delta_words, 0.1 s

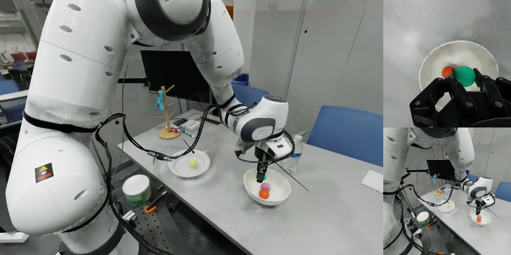R 254 531 501, 2 100 3, 45 -4 89, 39. Camera 625, -3 49 87, 100 6 0

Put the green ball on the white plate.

R left 36 up 32 away 9 tipnear 2 ccw 2 tipleft 1 close 19
